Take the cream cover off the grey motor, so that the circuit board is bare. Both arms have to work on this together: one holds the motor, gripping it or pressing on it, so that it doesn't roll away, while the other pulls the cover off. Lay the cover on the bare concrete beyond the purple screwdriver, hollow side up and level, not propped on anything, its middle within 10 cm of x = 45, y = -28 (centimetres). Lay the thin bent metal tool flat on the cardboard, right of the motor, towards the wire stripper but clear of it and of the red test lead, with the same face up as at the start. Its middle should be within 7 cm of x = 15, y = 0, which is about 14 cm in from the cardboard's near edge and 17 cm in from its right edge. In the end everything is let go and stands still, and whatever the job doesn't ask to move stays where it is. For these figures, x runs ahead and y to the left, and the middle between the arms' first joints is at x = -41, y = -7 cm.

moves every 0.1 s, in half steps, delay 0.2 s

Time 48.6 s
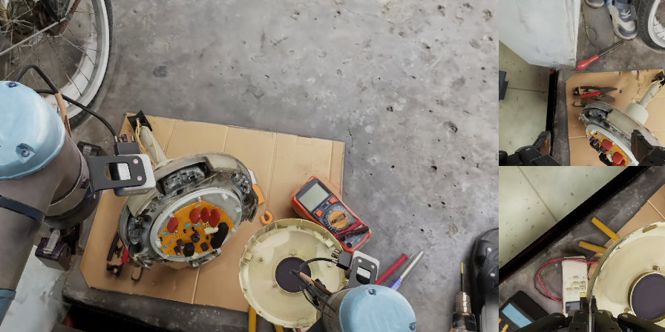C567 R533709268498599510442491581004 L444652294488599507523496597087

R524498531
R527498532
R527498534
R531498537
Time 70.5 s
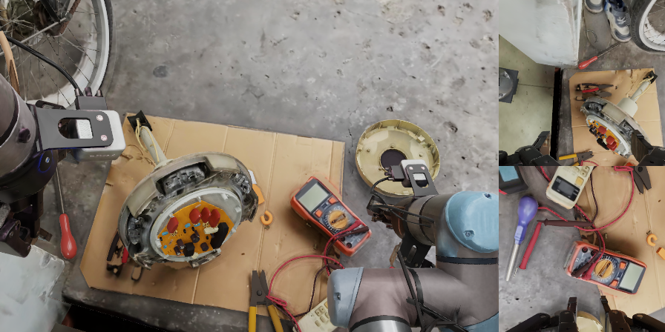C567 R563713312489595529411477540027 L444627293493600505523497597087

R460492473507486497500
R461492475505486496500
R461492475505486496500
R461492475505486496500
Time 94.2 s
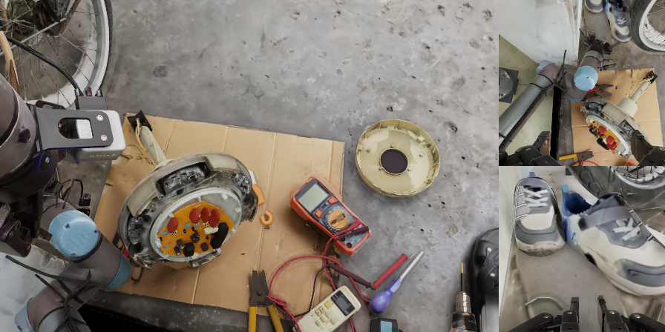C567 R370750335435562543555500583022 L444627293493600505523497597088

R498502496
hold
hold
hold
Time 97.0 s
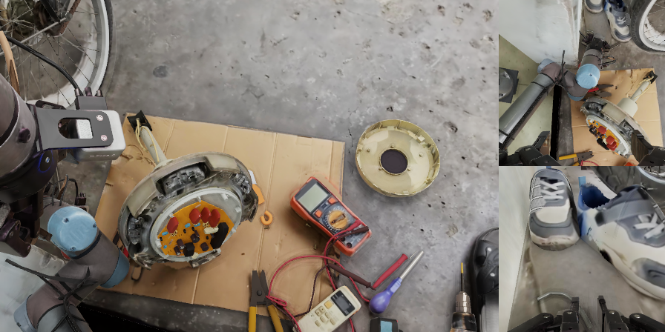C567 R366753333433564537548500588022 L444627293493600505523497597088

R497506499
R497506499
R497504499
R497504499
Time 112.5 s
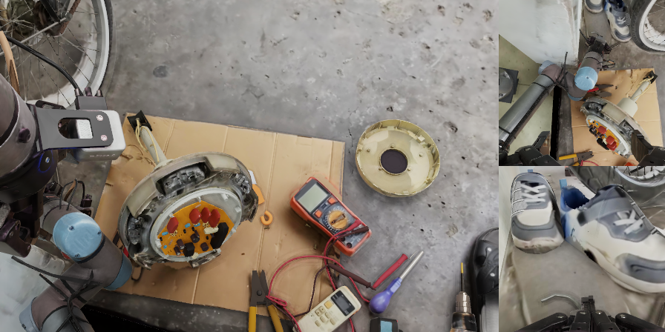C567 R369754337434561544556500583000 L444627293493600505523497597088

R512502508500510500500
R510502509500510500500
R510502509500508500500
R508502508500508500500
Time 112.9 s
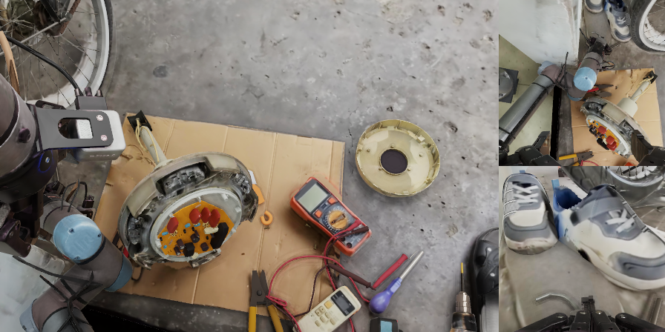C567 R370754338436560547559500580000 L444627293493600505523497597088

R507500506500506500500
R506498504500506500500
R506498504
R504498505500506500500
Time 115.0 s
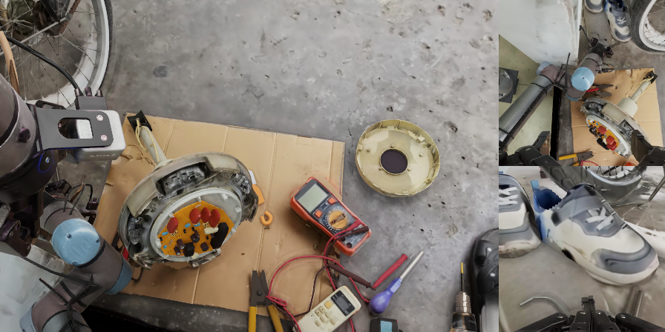C567 R373754341440560553567500574000 L444627293493600505523497597088

R500494500
R499488498
R494488492499492498516
R488490488498488496516
R484494483498484494516
R488498488498486496516
R489496489498486496519
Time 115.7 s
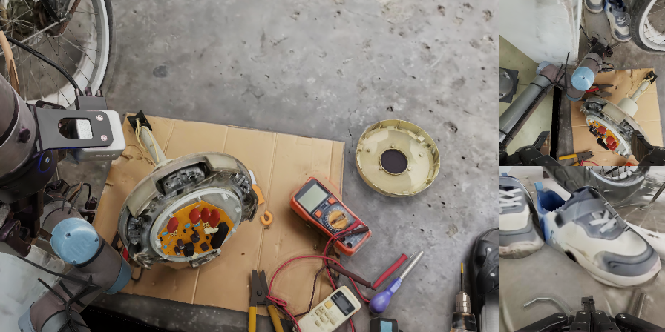C567 R373753340440561552565500576006 L444627293493600505523497597088

R489496489498488496516
R489498489497488497516
R489498489497488497516
R490498491497490497500
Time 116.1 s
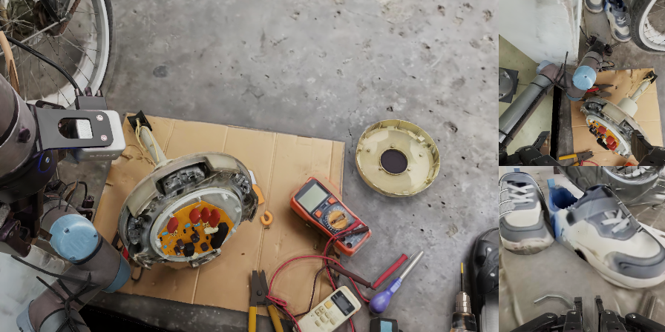C567 R371753338438562547561500580023 L444627293493600505523497597088

R491498493498490496516
R491500493498490496516
R493500494498490496516
R493502494498492496516
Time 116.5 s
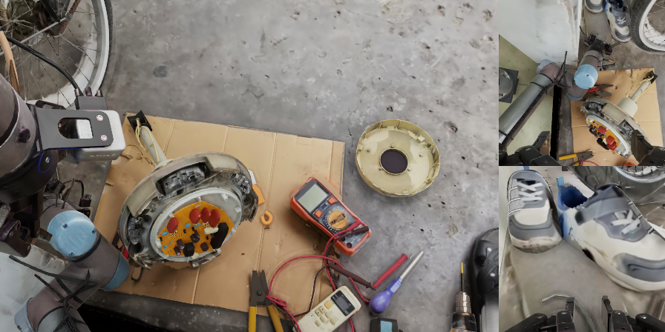C567 R369753336437564544557500582032 L444627293493600505523497597088

R495502493498492496500
R496504495499494498500
R496504495497494499500
R496504495497494499500
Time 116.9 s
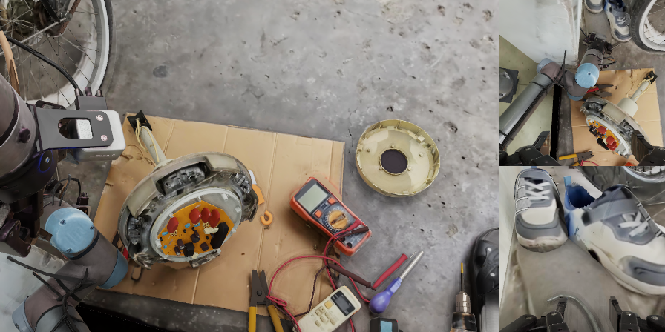C567 R368753335436565541554500584048 L444627293493600505523497597088

R497504497
R499508498
R499510498499496498500
R499512498
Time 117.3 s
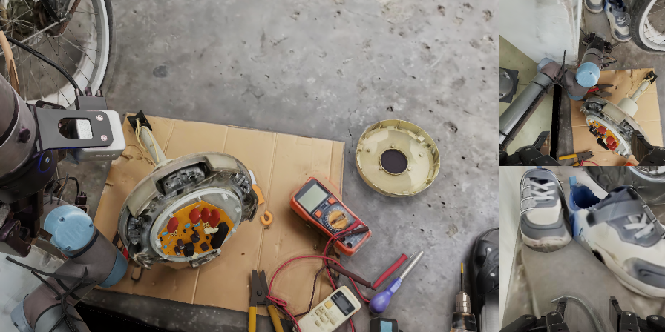C567 R367752334435566539552500586048 L444627293493600505523497597088

R499512498499496498500
R499512498
R499514498499496498500
R499512498
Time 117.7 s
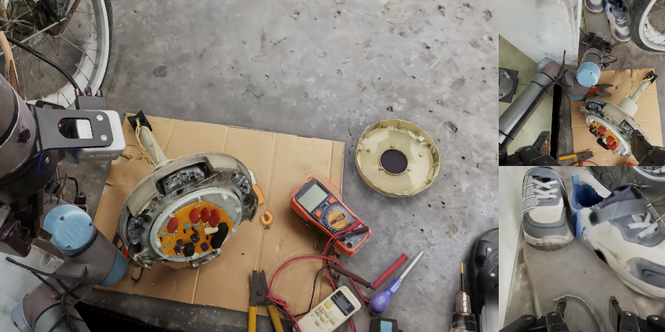C567 R367753334435566538550500586048 L444627293493600505523497597088

R499512498
R502510499
R503508501
R503508501
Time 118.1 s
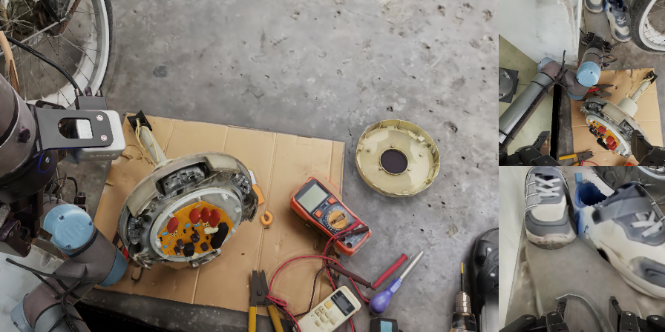C567 R367753333435566537549500587048 L444627293493600505523497597088

R503508501
R503508501
R503506501
hold
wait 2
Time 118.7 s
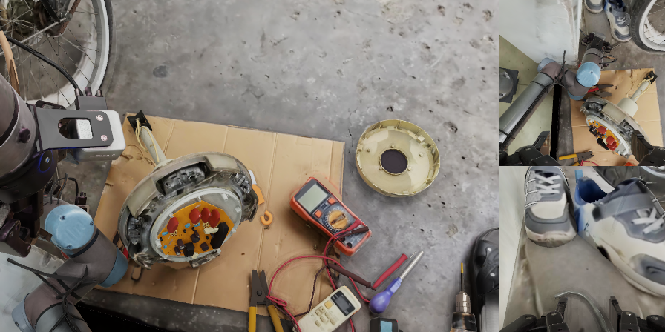C567 R367754333435567537549500587048 L444627293493600505523497597088

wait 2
R498500501
R498502501
hold
R500504500
R500504500
R500504500
R500504500
R500504500
R500504500
hold
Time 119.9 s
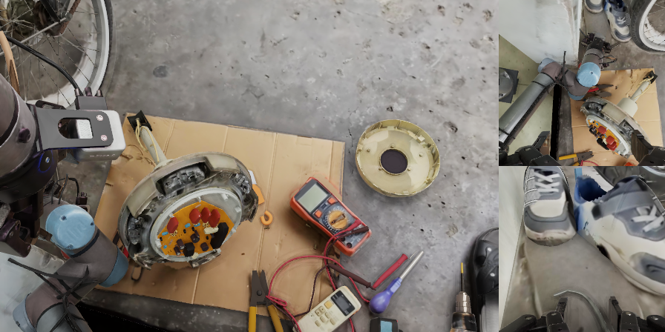C567 R367755334435567537549500587048 L444627293493600505523497597088

R500502500
R500502500
R500502500
R500502500
R500504500
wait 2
R500504500
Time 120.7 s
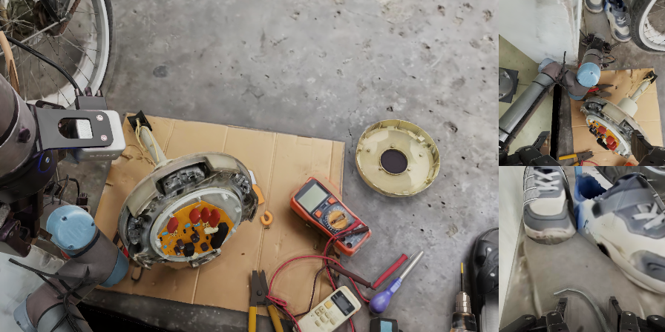C567 R367756334435566537549500587048 L444627293493600505523497597088

R500504500
R500506500
R500506500
R499506498
R500500500
hold
R500498500
hold
R499496498501498502494
R498494496501498502494
R498494494502496504486
R498494494502496504486
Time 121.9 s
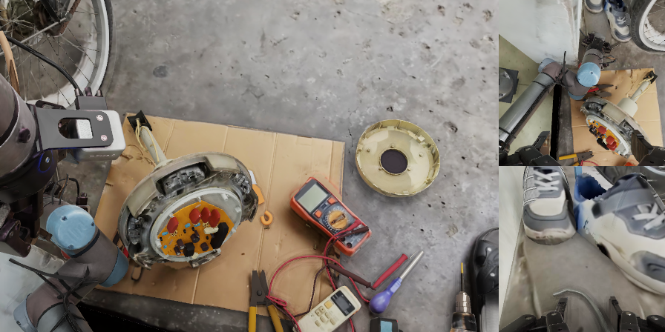C567 R367756334435566537549500587048 L444627293493600505523497597088

R498494494502496504483
R497494497502496504484
R497496499502498506481
R497496499502498506482
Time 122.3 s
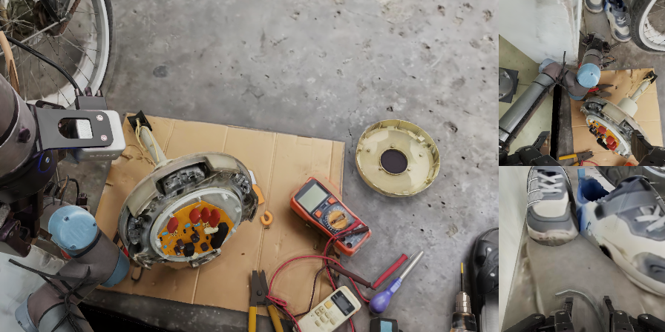C567 R366755333433565536548500588034 L444627293493600505523497597088

R498498501502500506473
R500500500502500504474
R500502500501500502481
R502504499500500500483
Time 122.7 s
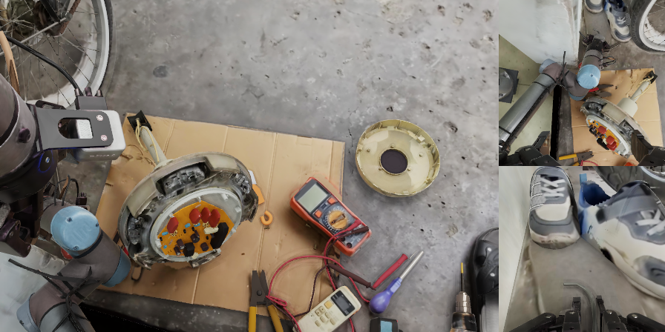C567 R366755333431563536547500588017 L444627293493600505523497597088

R501508497499500498494
R498506496
R499506498
R499506498
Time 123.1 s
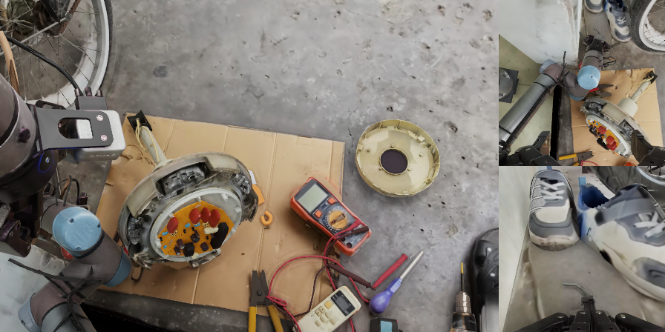C567 R366754333431562537547500588000 L444627293493600505523497597088

R499506498
R499506498
R499506498
R499506498
R499506498
R499506498
R499506498
R501506497
R501506497
R501506497
R499506498
R499506498
R501500497
R504492498498502496500
R510494502498508496500
R515494505498512494500
R517494510498516496500
R520496511498518496500
R518496512498516496500
R515496509498514496500
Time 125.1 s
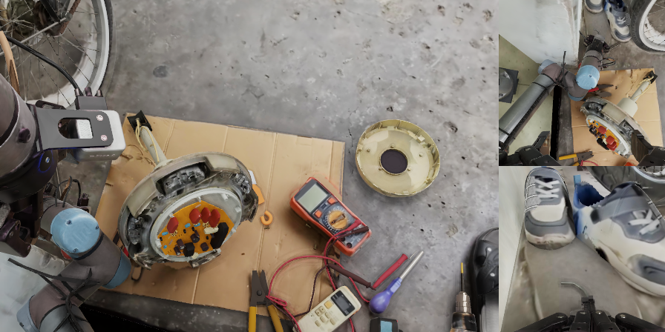C567 R367754334433563539551500586000 L444627293493600505523497597088

R513496510498512496500
R512496508498512496500
R512496508498510496500
R509496507497510497500
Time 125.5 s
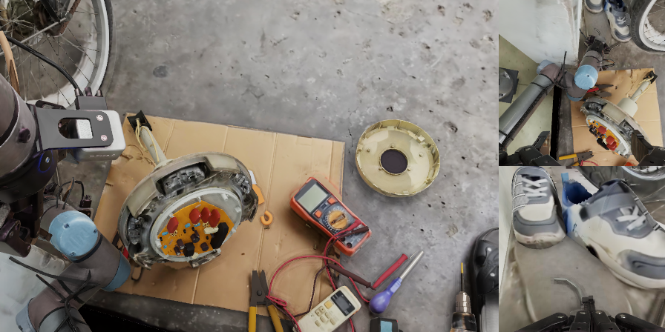C567 R370754335437564543556500583000 L444627293493600505523497597088

R508490508499510498500
R507490506499508498500
R507490506499508498500
R506490504499508498500
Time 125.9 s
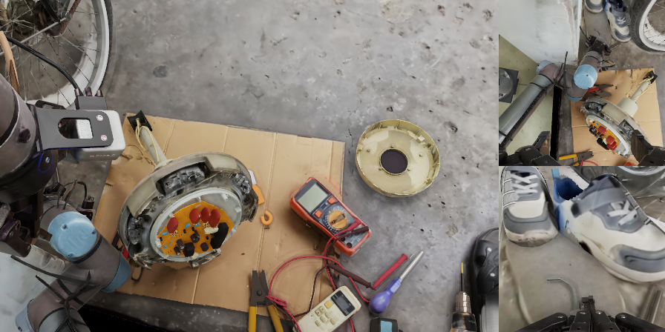C567 R371755336439566545559500580000 L444627293493600505523497597088

R506490504499506498500
R503490503
R503492501500504500500
R501494502
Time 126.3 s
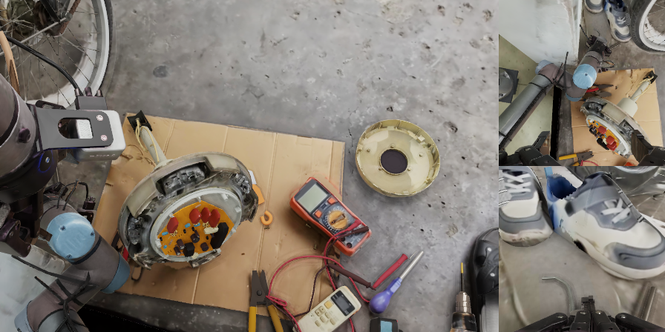C567 R372755337441566546562500578000 L444627293493600505523497597088

R501496502500504500500
R501496502
R501498502499502498500
hold
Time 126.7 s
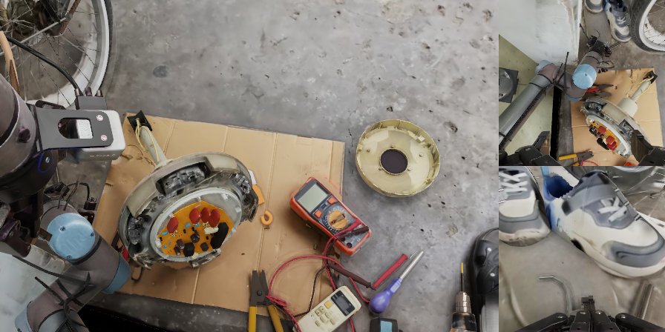C567 R373755337442567547563500578000 L444627293493600505523497597088

R500500500498502496500
R500500500
hold
hold
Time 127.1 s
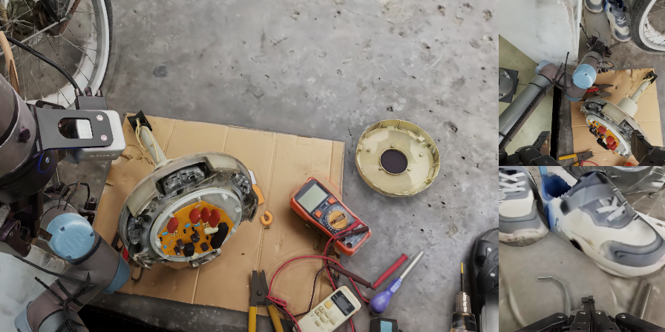C567 R373756337442567547564500577000 L444627293493600505523497597088

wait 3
R500496496
R499494494497496497500
R498494490497494497500
R495494487497492497500
R494494485499492498500
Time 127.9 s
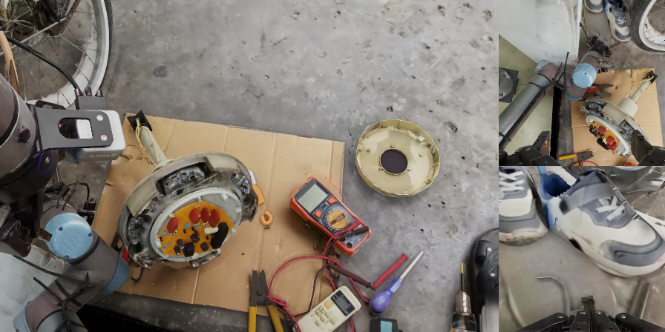C567 R373756337443568547564500577000 L444627293493600505523497597088

R494494485499492498500
R495494489499494498500
R495494489498494496500
R495494489498494494500
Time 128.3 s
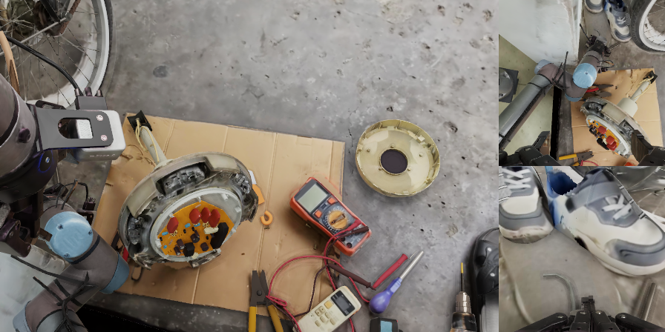C567 R373756336442568545561500579000 L444627293493600505523497597088

R495494489496494495500
R495494489496494495500
R493494490495494493500
R494494492495494493500
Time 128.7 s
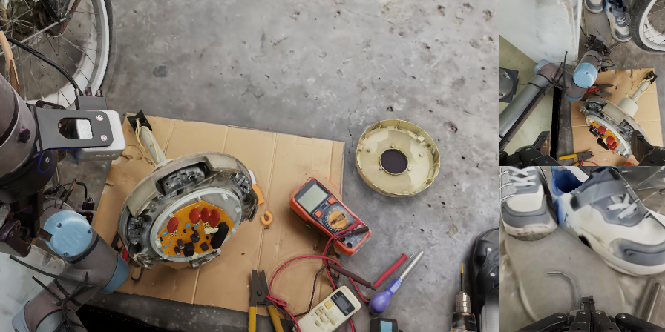C567 R373756335442570543560500580000 L444627293493600505523497597088

R495494493498494494500
R495494493498494494500
R495494493498494494500
R494494492498492494500
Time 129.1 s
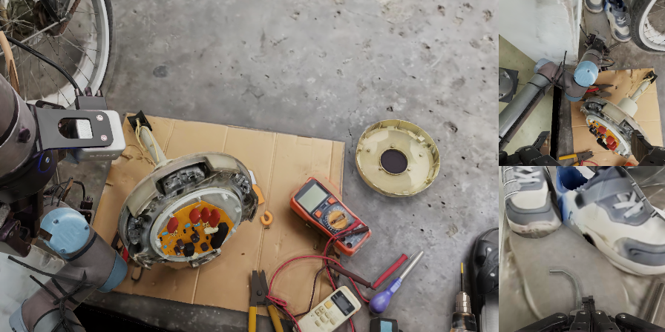C567 R372756334443572540558500582000 L444627293493600505523497597088

R496494491496492495500
R496494491496492495500
R496494491496492495500
R497494493498494496500
